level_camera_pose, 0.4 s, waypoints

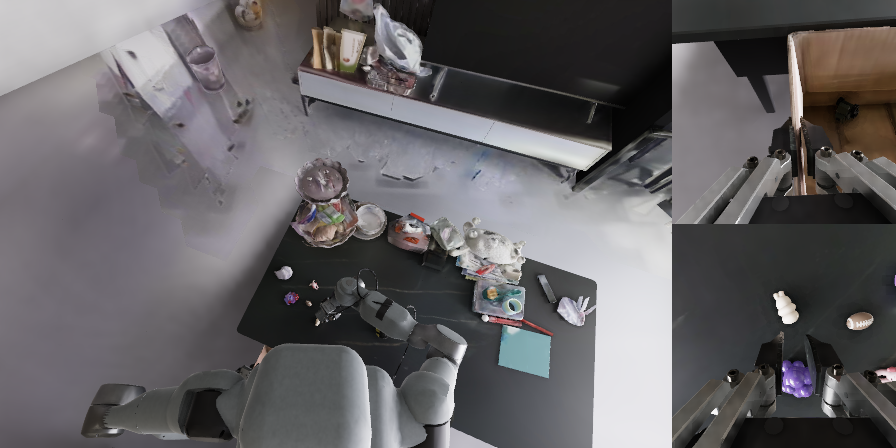R -68 1342 216, -33 94 -8, -61 -14 78, 21. L -352 1427 24, 21 80 56, 94 0 -35, 5. Camera 1403, -1 90 43, 100 1 0
R483836304467594492439486578021 L412857256521580556594500465005

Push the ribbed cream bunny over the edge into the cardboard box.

R483846303467594491439486578015 L412856256521580556594500465000
